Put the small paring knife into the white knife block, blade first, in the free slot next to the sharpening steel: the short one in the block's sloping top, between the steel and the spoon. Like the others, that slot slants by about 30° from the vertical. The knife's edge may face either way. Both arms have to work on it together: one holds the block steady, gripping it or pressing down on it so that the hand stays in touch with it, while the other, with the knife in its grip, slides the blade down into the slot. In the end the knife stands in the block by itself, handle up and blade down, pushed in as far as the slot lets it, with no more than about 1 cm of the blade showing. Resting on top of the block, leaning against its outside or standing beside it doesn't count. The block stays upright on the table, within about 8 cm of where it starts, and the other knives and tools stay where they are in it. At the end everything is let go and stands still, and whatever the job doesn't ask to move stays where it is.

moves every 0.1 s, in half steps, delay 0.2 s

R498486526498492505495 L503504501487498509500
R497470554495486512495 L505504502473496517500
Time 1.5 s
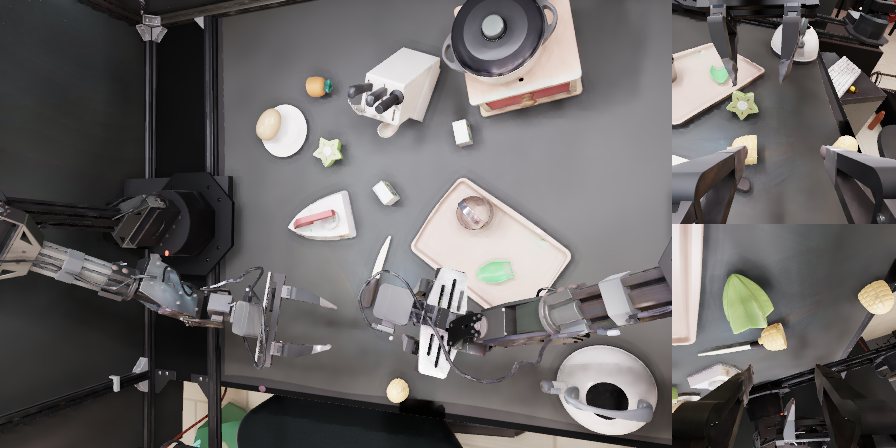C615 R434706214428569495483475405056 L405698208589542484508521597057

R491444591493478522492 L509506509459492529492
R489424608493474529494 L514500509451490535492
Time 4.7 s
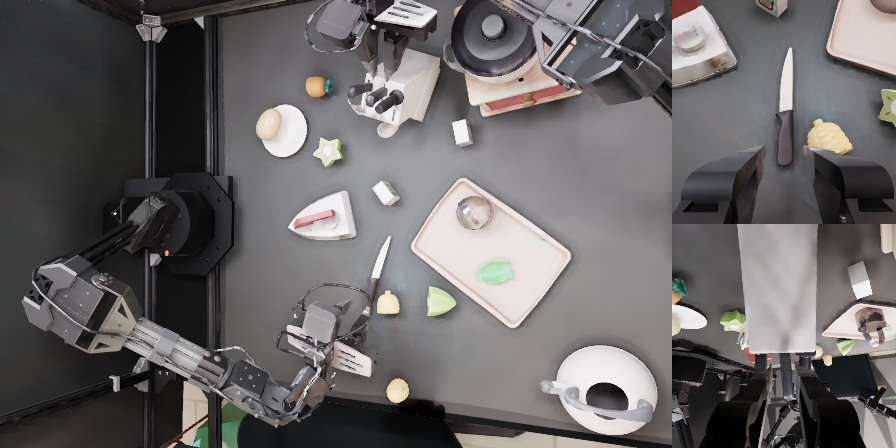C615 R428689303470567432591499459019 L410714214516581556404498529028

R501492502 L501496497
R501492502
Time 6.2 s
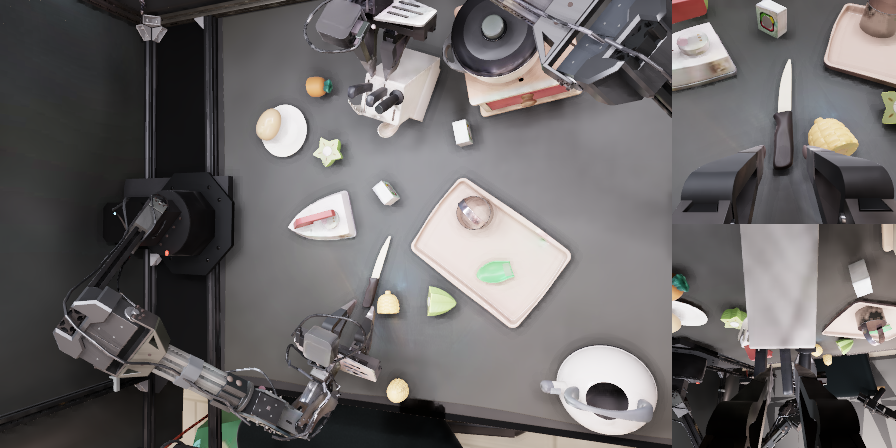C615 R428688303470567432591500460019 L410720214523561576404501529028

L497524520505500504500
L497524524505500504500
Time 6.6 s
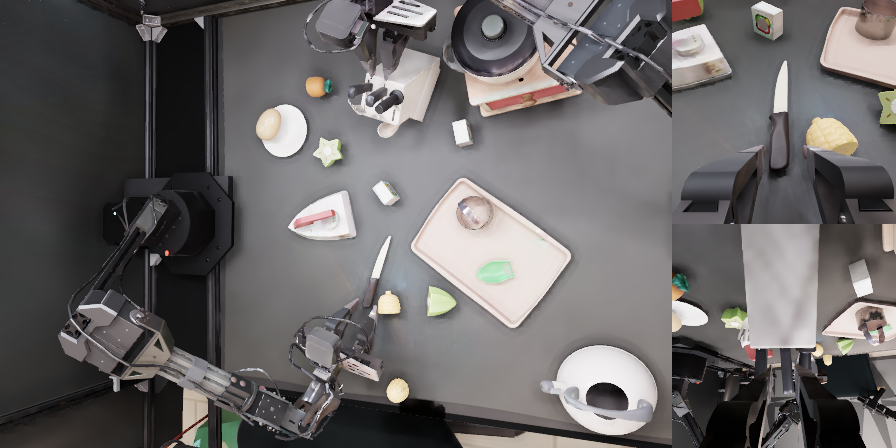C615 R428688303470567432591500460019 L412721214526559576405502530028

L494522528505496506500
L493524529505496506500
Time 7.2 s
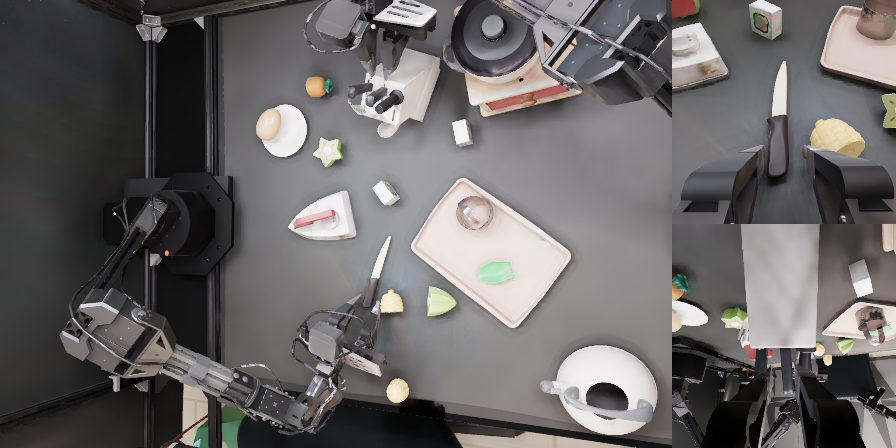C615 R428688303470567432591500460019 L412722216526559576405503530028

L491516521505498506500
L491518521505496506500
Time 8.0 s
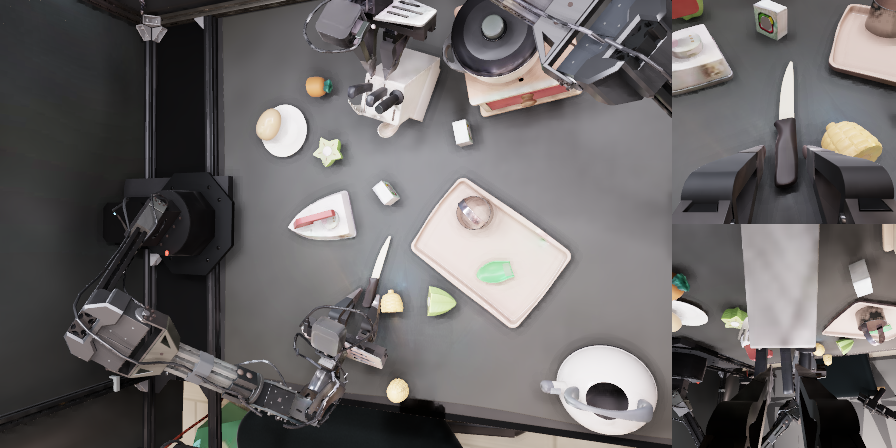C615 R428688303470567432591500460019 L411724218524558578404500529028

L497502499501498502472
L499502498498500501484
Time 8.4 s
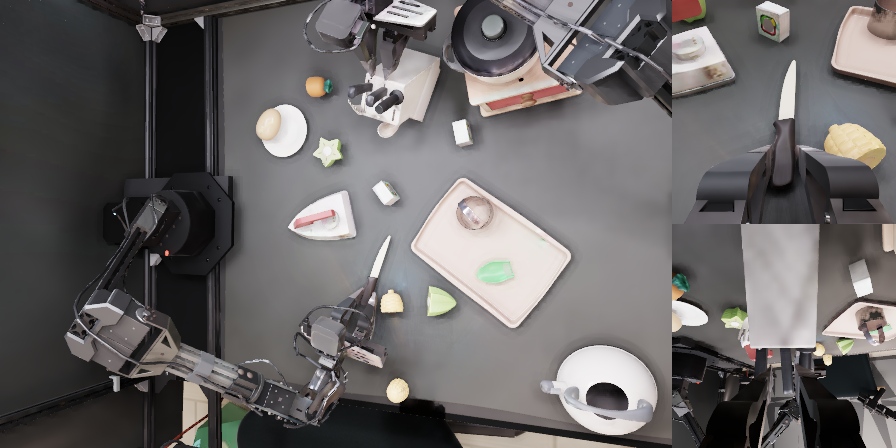C615 R428688303470567432591500460019 L411724219524557579404500529017

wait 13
L502470499491498496490
L502438499483498489490
L505408506463490481490
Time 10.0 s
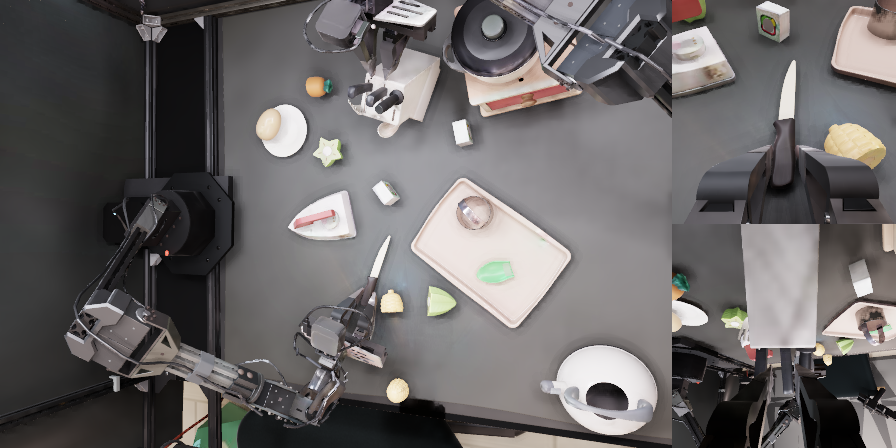C615 R428688303470567432591500460019 L411724219524557579404500529017

L509390513446482474490
L511390530437476470490
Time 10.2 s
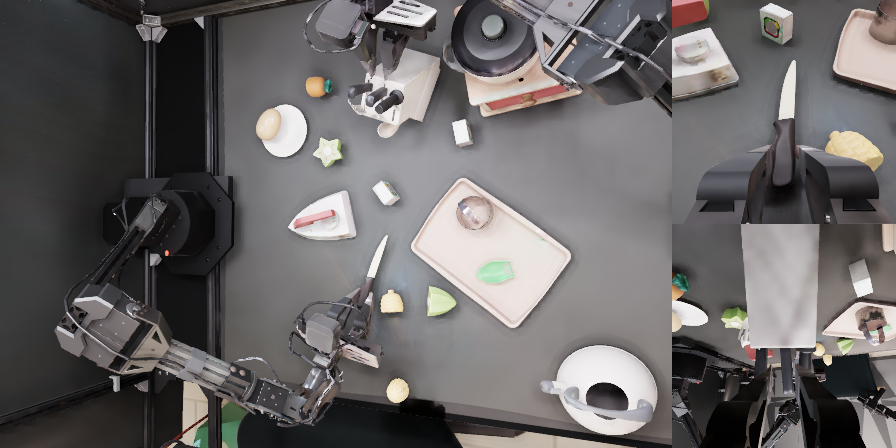C615 R428688303470567432591500460019 L410720219524562575404504527017

L512396541437472470490
L515402551438470467490
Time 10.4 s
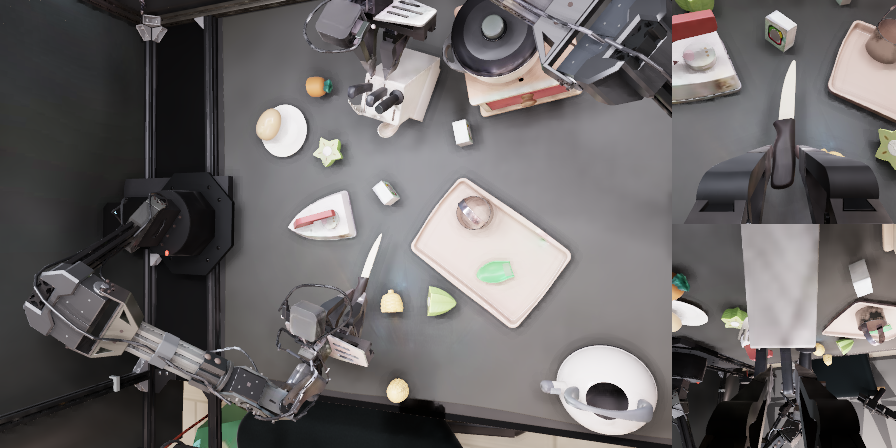C615 R428688303470567432591500460019 L411711221524572565403514520017

L515406555441468465490
L517410563445466464490
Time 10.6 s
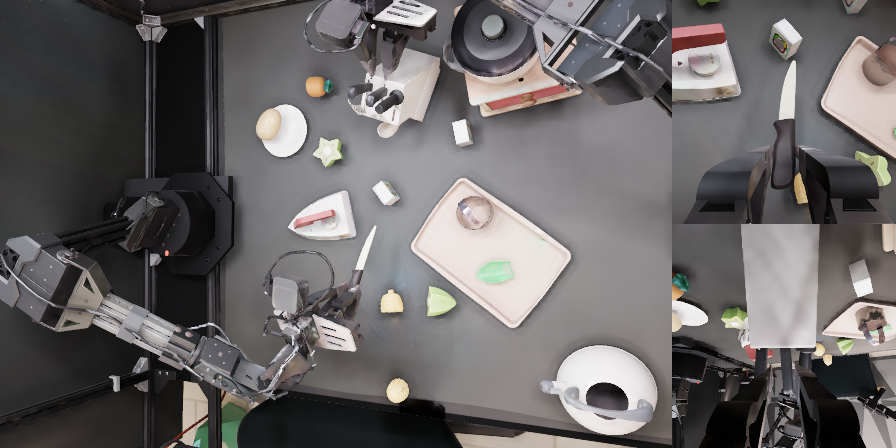C615 R428688303470567432591500460019 L412703225525581553404525507017

L518414569446464463490
L519418576450462461490
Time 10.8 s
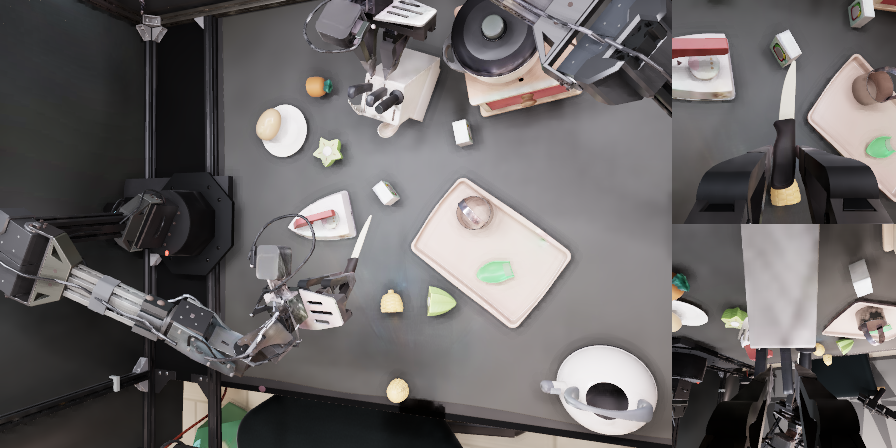C615 R428688303470567432591500460019 L413695231529587541407535492017

L520422577451460458490
L523422583454460456490
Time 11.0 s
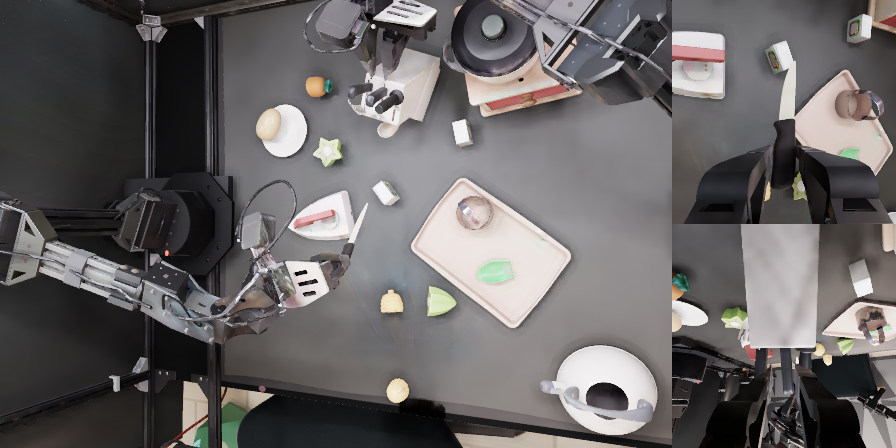C615 R428688303470567432591500460019 L414688237534589530413542475017

L523422587458460454490
L523422592461458452490
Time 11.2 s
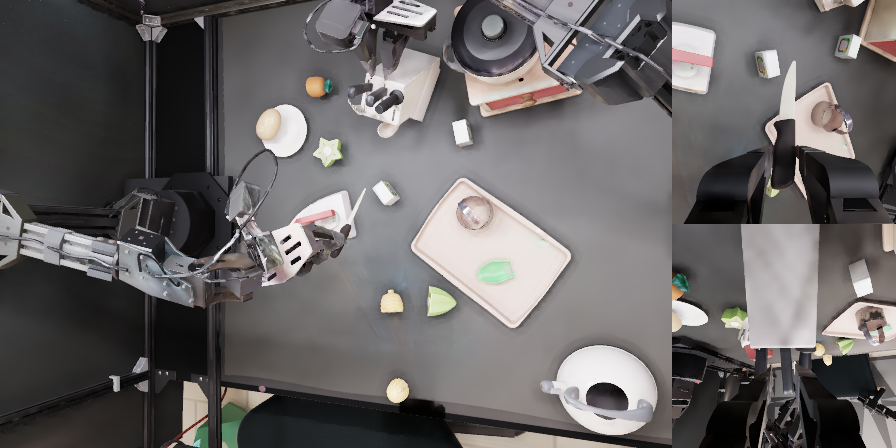C615 R428688303470567432591500460019 L416682245541588522422547458017

L524420593463458452490
L523428583469464458490
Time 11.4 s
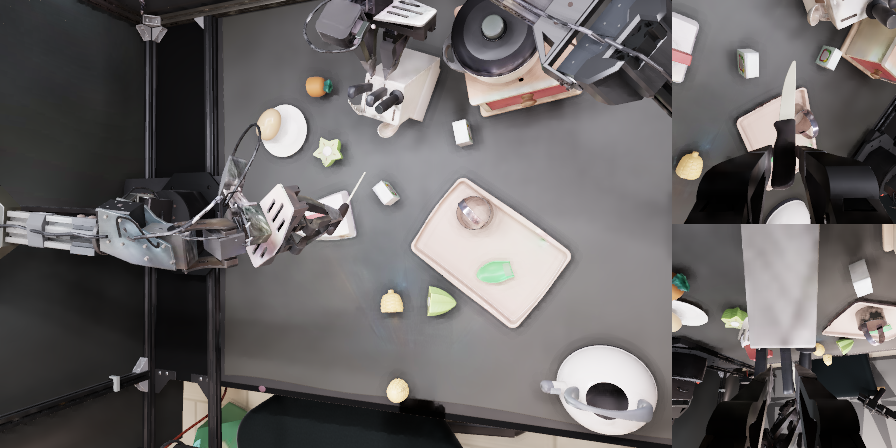C615 R428688303470567432591500460019 L417676253550585517435550442017

L521436575475470461490
L514458540484482474490
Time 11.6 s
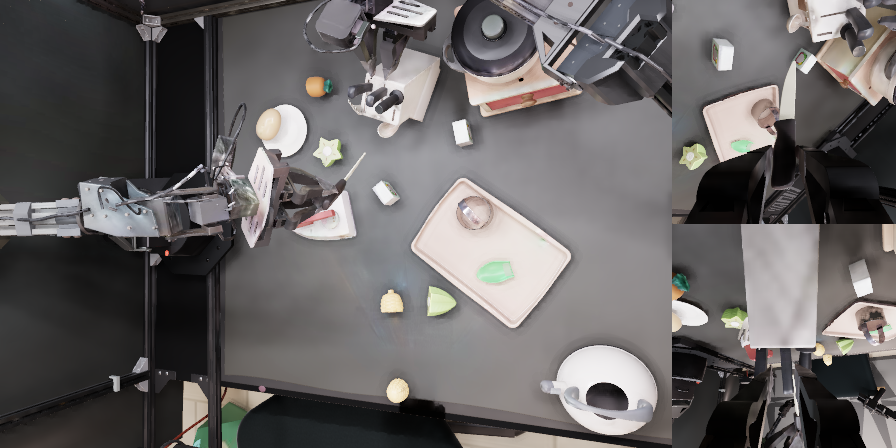C615 R428688303470567432591500460019 L419671260558580515447551432017

L510476515493494488490
L506488499
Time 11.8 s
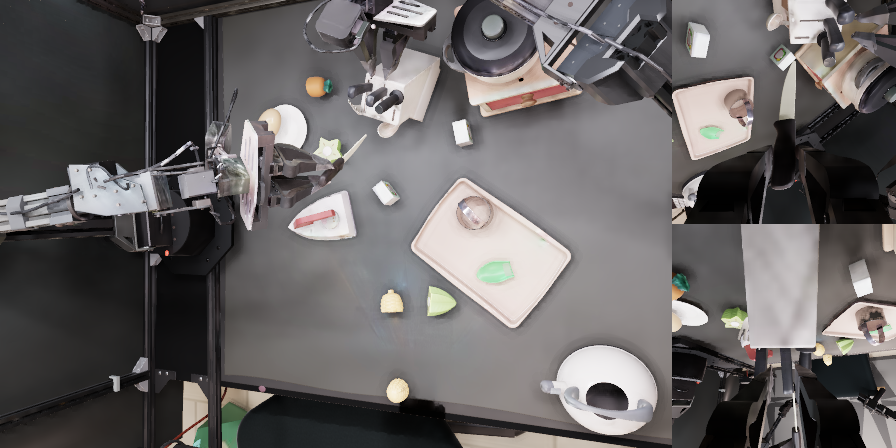C615 R428688303470567432591500460019 L420665268566574515463550422017

L507490496
L507490496
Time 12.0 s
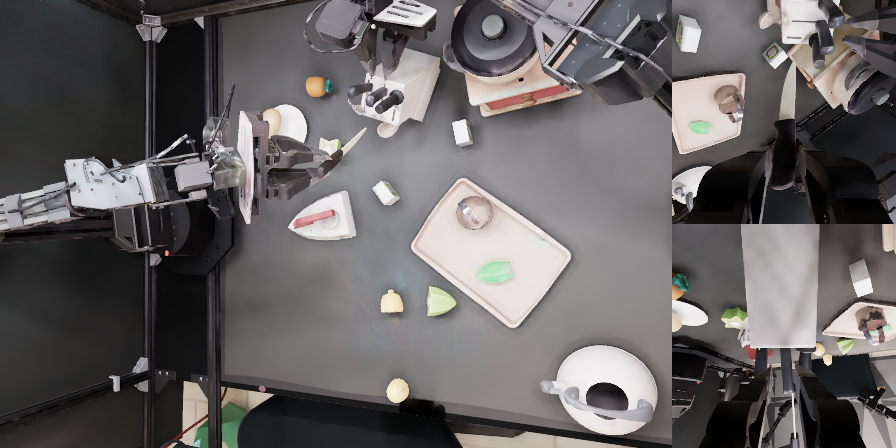C615 R428688303470567432591500460019 L420664270567573515465549420017

L506490499
L507490496
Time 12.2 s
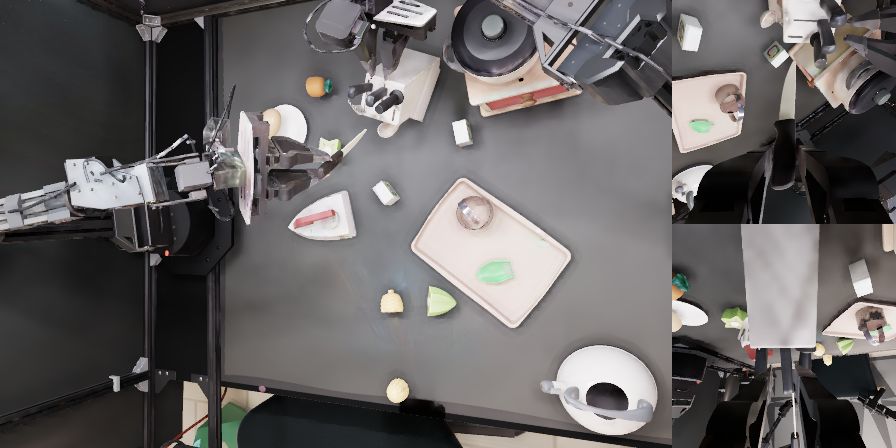C615 R428688303470567432591500460019 L420664269567573515465548420017

L505490497
L506490499
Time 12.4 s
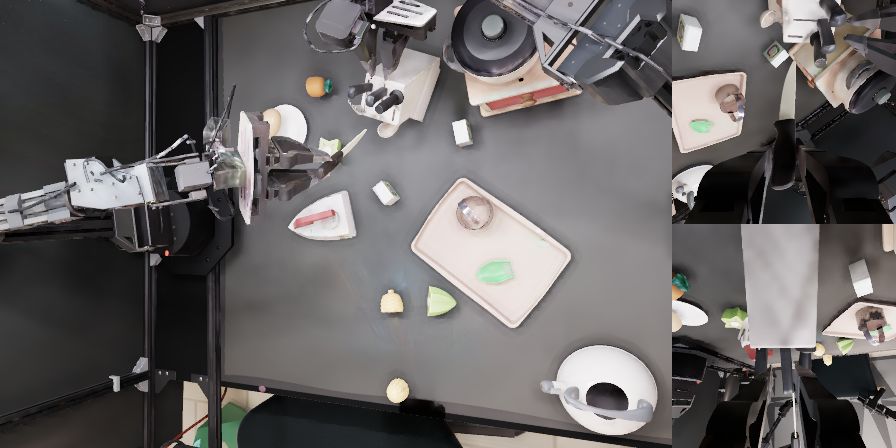C615 R428688303470567432591500460019 L420664269567573515465549420017

L504492500
L504494500
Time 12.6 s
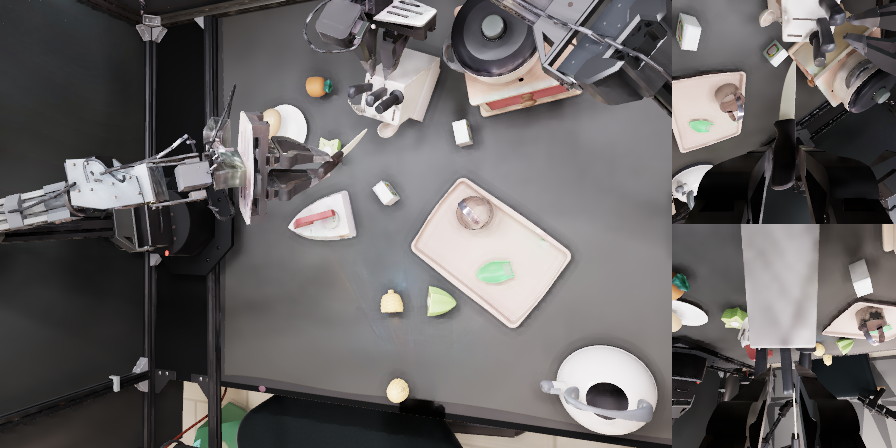C615 R428688303470567432591500460019 L421664269568572515465549420017

hold
hold
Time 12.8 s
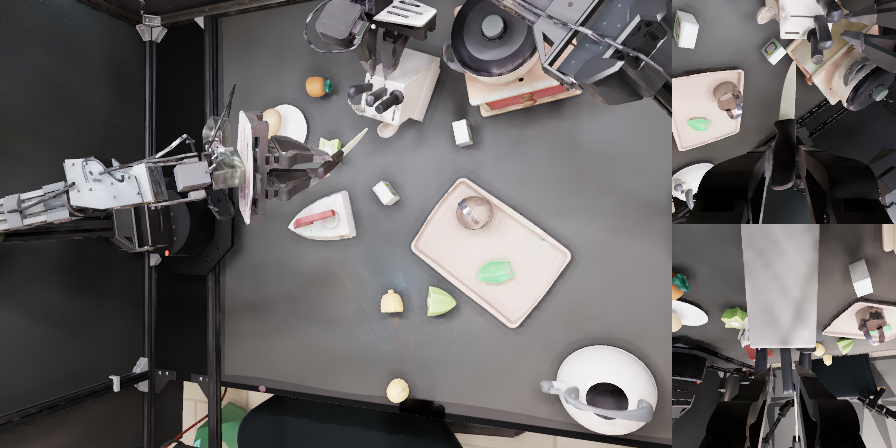C615 R428688303470567432591500460019 L421663269568572515465549420017

hold
hold
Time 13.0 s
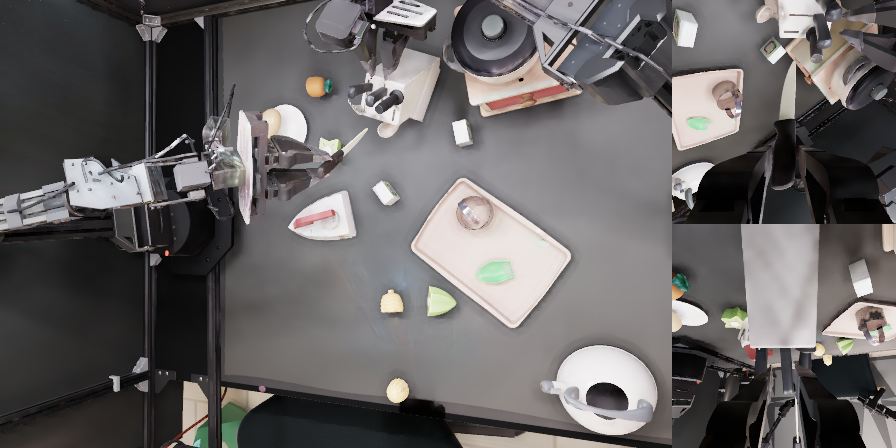C615 R428688303470567432591500460019 L421663269568572515465549420017

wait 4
R500512500 L505506504499500498490
R498524501 L507514510498500496490
R500528500 L507520517495502496490
R502528499 L502524526495500498490
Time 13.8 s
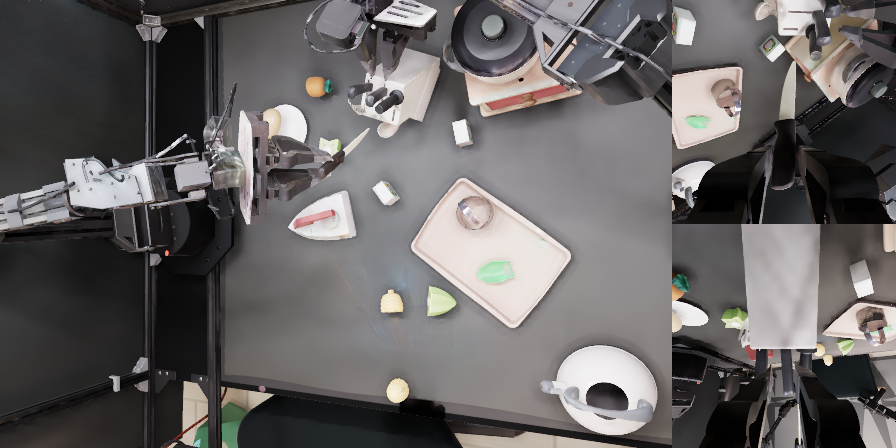C615 R428688303469567432591501460019 L422662269569571514465550421017

R502522499 L496526522
R502518499 L494528514
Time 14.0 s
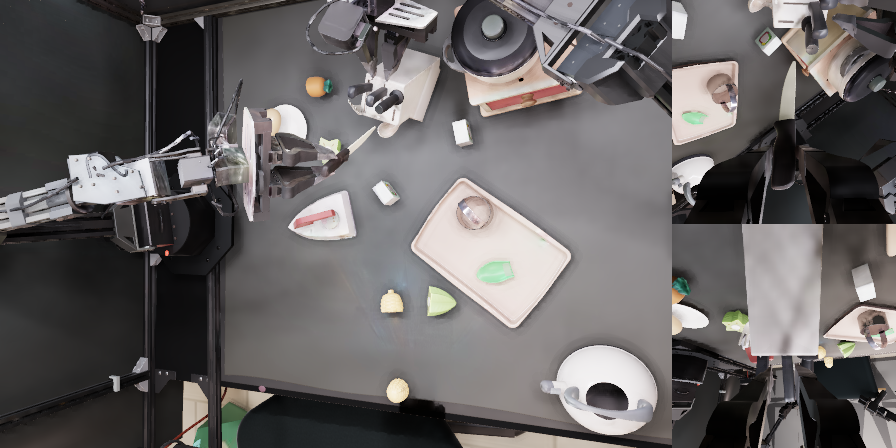C615 R428690303469567432591501460019 L423663270571569513465550421017

R502516499 L496530509
R503518501 L496530509
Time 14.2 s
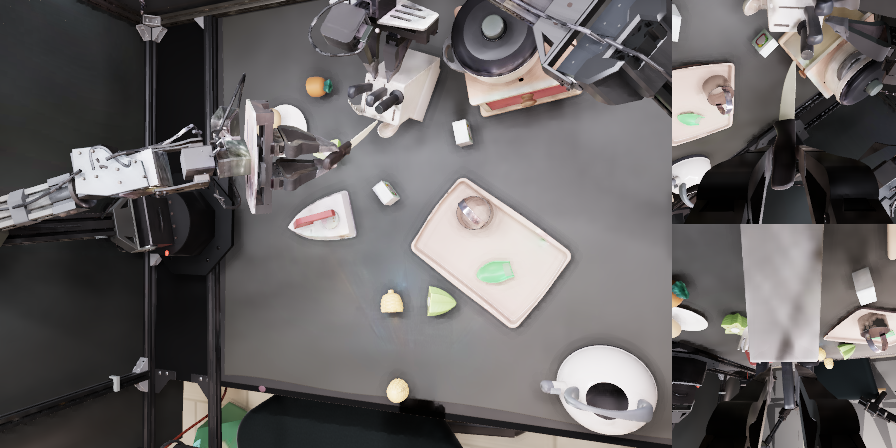C615 R428692303469567432591501459019 L424663272572568512466550420017

R502516499 L496532509
R504520500 L496532509
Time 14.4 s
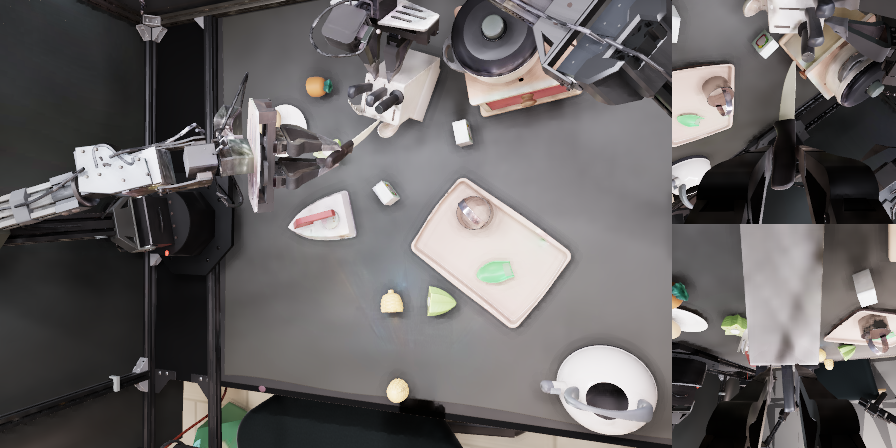C615 R428692303469567432591501460019 L424664273572568512466550420017

R504520500 L495526507
R504522500 L492526506
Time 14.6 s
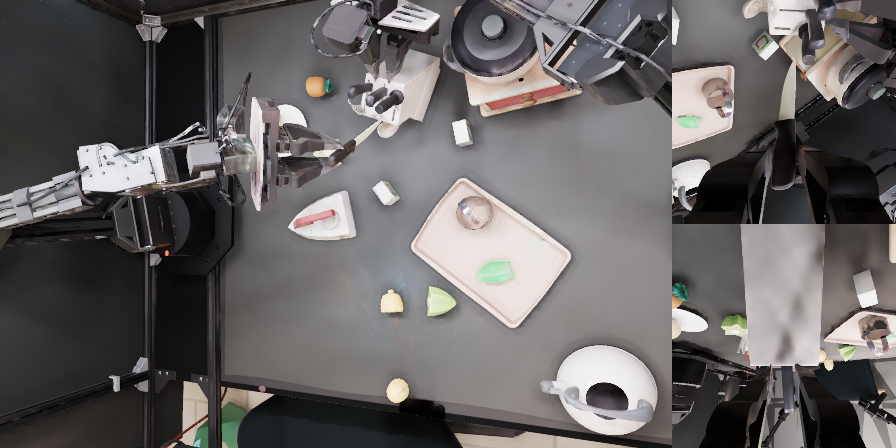C615 R428692303469567432591502460019 L424666273572568512466550420017

R504524498 L492524506
R505524502 L492522506
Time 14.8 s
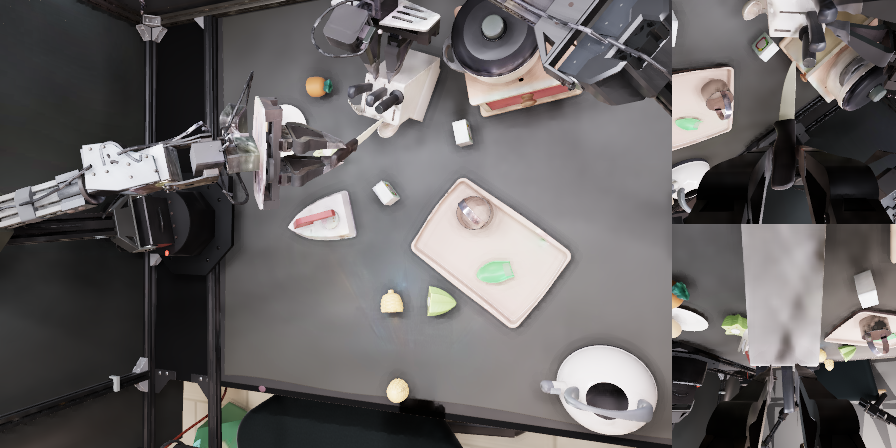C615 R428692303468567432591502460019 L425666274572568512466550420017

R505526502 L491522505
R504524500 L491518505
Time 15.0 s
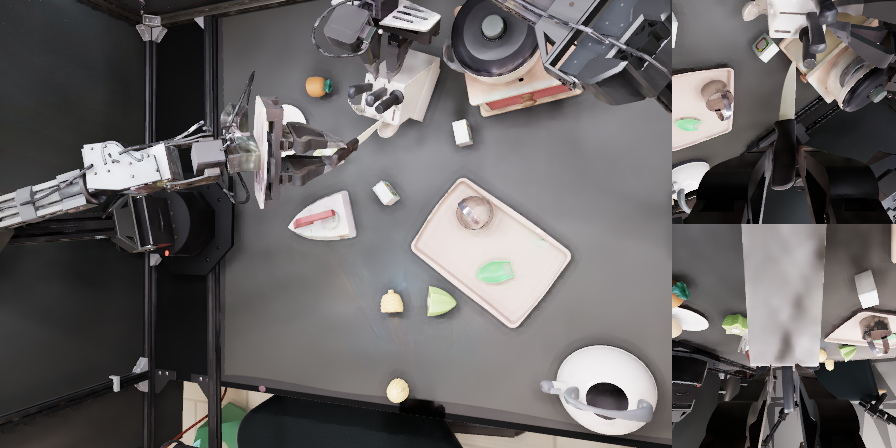C615 R428692303468566432591503459019 L425667274572568512466550420017

R504524500 L491518505
R504524500 L490518503
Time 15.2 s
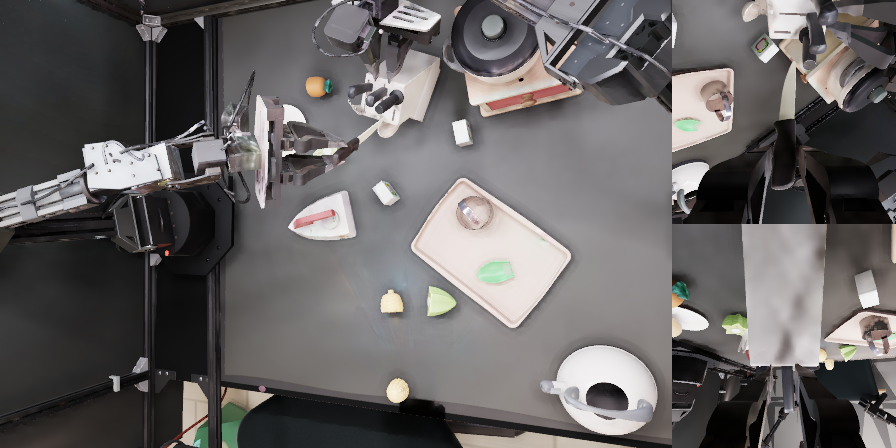C615 R428692303468566432591503459019 L425667274572569512466550420017

R504524500 L490516503
R504522500 L493514504
R504522500 L496506502
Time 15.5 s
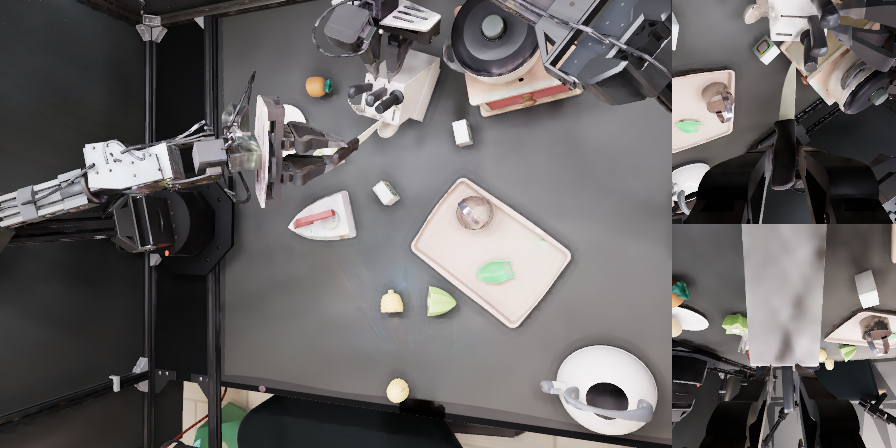C615 R428692303468566432591503459019 L424668274571569512466549420017

R504522500 L498506501
R504522500
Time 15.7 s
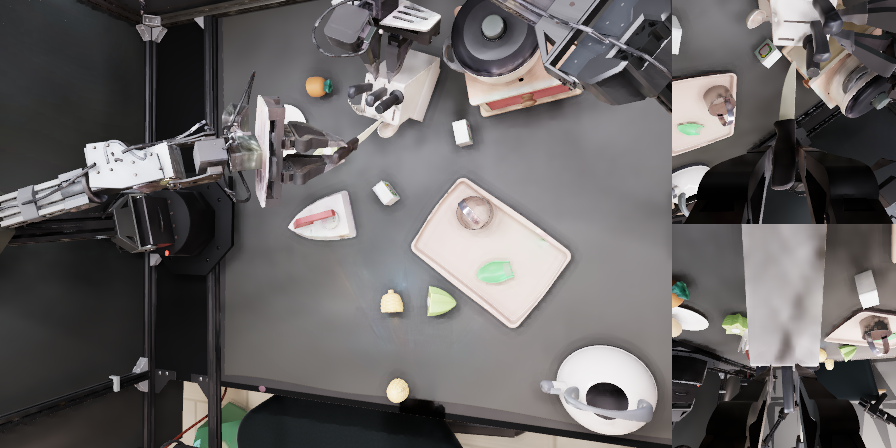C615 R428692303468566432591503460019 L424669274571570512466549420017

R505524502
R504522500
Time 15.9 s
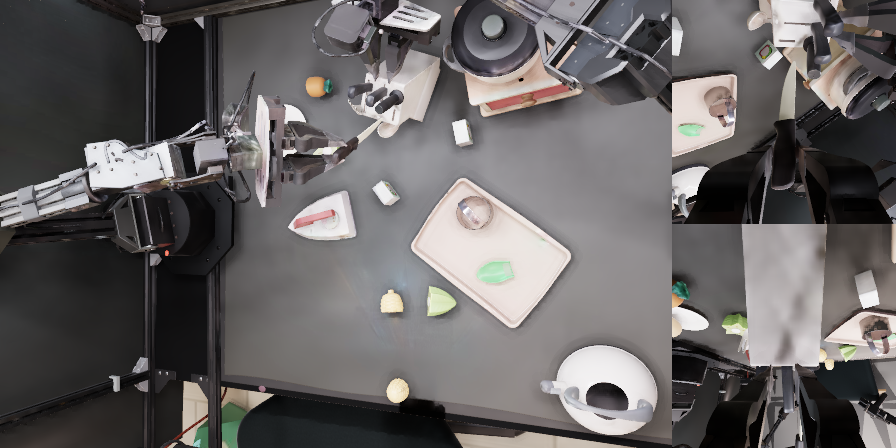C615 R428692303468566432591503460019 L424669274571570512466549420017

R504522500
R504522500 L503510501
R504522500 L504518507
R503524501 L503516505
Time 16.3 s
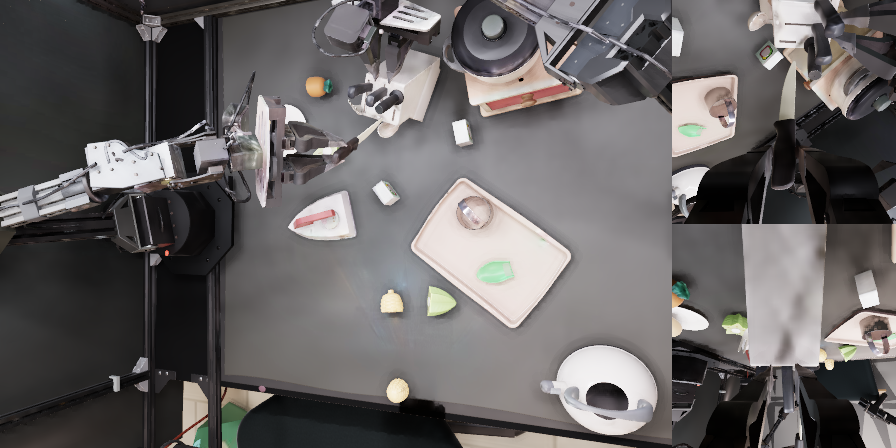C615 R428692303468566432591503460019 L424670274570570512466549420017

R503522501 L502514508
R504524500 L504514507
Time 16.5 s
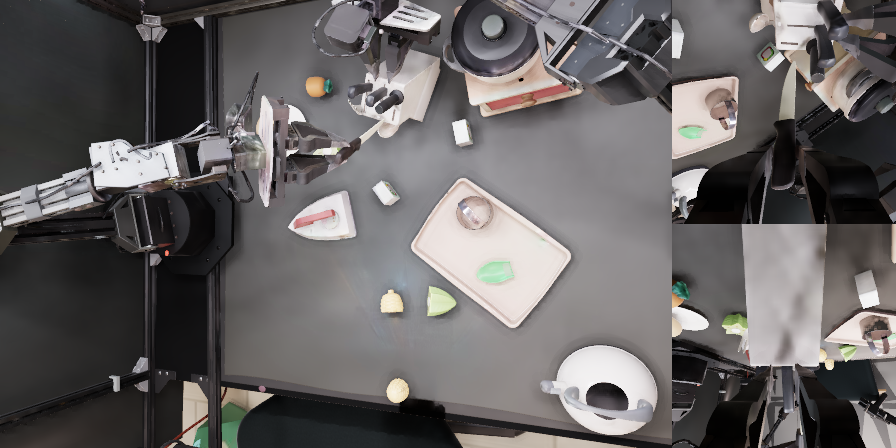C615 R428692303468566432591503460019 L424671275570570512466548420017

R504524500 L504516507
R504522500 L501510506
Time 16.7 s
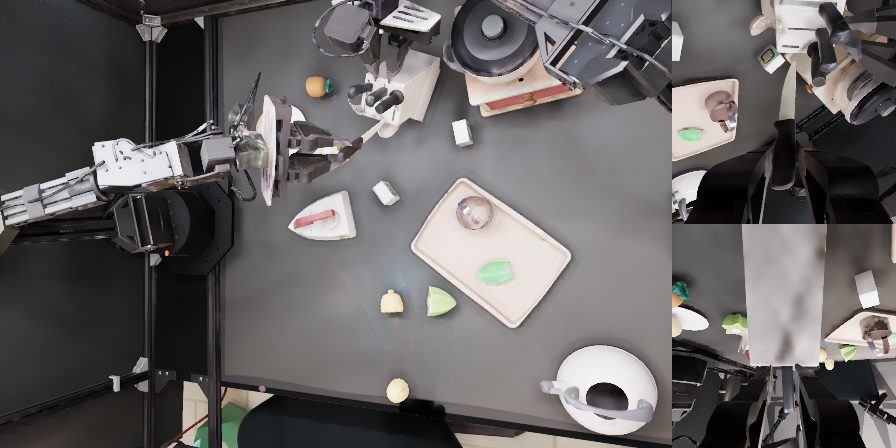C615 R428692303468566432591503460019 L424673275570570512466548420017

R504522500 L502508508
R503522501 L505510509
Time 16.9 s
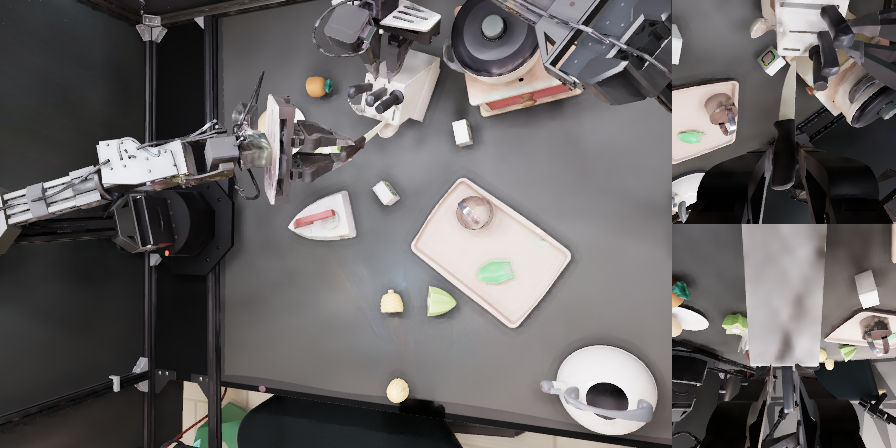C615 R428692303468566432591503460019 L425674276570570512466548420017

R504524500499500494500 L503506510
R504524500 L502506508
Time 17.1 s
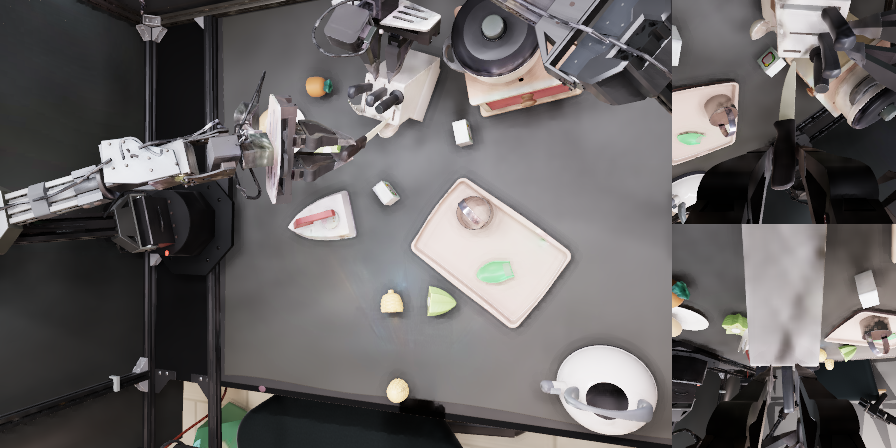C615 R428692303468566432591503460019 L425675276570570512465548420017

R504524500 L501504506
R504524503 L500502504
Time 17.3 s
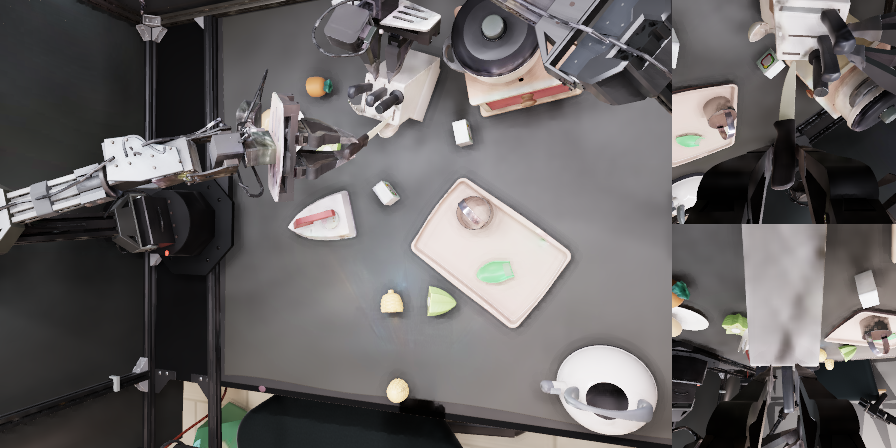C615 R428692303468566432591503460019 L425675277570570512466548420017

R504524500
R503522501
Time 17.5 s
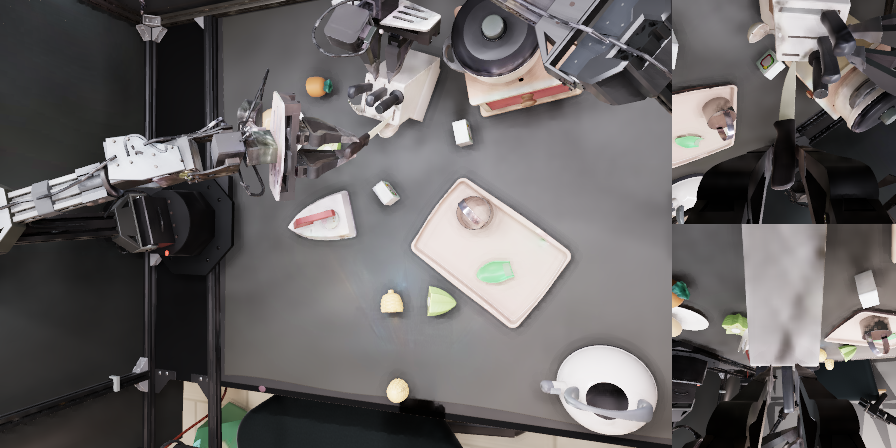C615 R428692303468566432591503460019 L425676277570570512466548420017

R503524501
R505524502
